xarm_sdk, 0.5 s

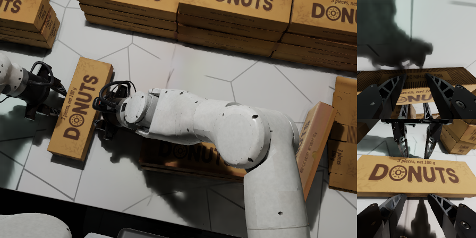R 350 271 34, 7 67 -74, 100 -2 7, 45. L 351 382 38, 7 -43 -90, 100 -1 8, 44. Camera 106 -7 1073, 26 6 -96, 23 -97 0
right.set_servo_cartesian([350.1, 271.5, 33.5, 174.2, -42.0, 92.9])
right.set_gripper_position(478)
left.set_servo_cartesian([351.1, 381.6, 38.2, 174.9, 25.2, 87.3])
left.set_gripper_position(467)

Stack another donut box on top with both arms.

right.set_servo_cartesian([343.4, 268.2, 101.0, 174.4, -42.1, 90.2])
right.set_gripper_position(481)
left.set_servo_cartesian([348.9, 357.4, 99.6, 175.6, 25.2, 84.4])
left.set_gripper_position(473)
